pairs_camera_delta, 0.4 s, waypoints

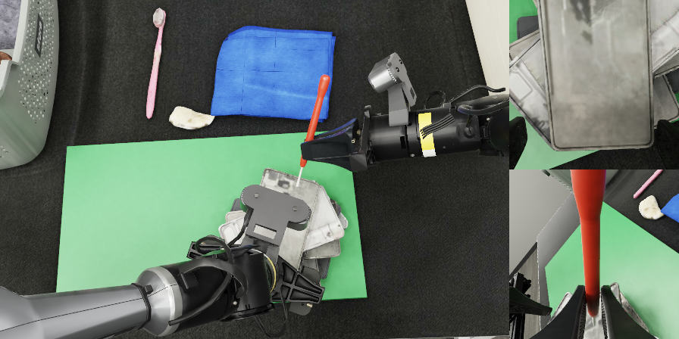R 75 -31 812, -93 10 34, 29 -35 89, 11. L 9 126 808, 11 10 99, 94 32 -14, 94. Camera 854, -3 -39 -92

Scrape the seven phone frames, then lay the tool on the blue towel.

R: position x=-1 y=-1 z=-2 rotation rx=-0.2 ry=-0.3 rz=-0.1 grip=-11 | L: position x=+5 y=-10 z=-15 rotation rx=+1.6 ry=+1.4 rz=+0.1 grip=+1
